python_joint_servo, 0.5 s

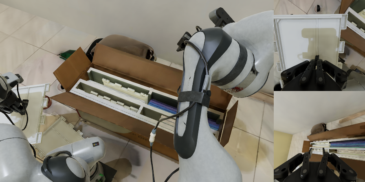R joints 0 -33 5 -103 34 99 12, 421 -42 795, 40 53 -75, 3 -82 -57, 45. L joints 46 -47 27 -139 17 95 30, 48 558 484, 5 -2 -100, 55 -83 5, 3. Camera -109 -115 1282, 52 25 -82, 44 -90 0
right.servo_j([-0.006, -0.567, 0.083, -1.803, 0.591, 1.735, 0.213])
right.gripper.move(0.045)
left.servo_j([0.804, -0.812, 0.477, -2.424, 0.294, 1.656, 0.523])
left.gripper.move(0.003)

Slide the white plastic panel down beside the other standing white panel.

left.servo_j([0.662, -0.832, 0.452, -2.341, 0.150, 1.555, 0.659])
left.gripper.move(0.000)
